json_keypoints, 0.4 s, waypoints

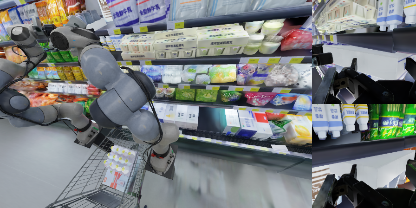R 381 184 240, 82 53 -20, -52 85 11, 88. L 418 290 244, 62 -75 -23, 75 66 -10, 88. Camera -230 -561 442, 55 34 -76, 33 -93 -18
{"right": {"points": [282.2, 120.3, 263.7, 409.0, 138.5, 233.7, 352.8, 229.9, 246.0]}, "left": {"points": [342.8, 379.4, 271.9, 458.2, 325.4, 238.8, 377.4, 254.5, 249.2]}}

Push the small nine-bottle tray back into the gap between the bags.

{"right": {"points": [299.2, 108.6, 267.0, 418.9, 154.9, 238.3, 343.8, 231.2, 250.2]}, "left": {"points": [302.8, 333.0, 275.4, 423.9, 292.9, 243.5, 352.5, 212.8, 255.6]}}
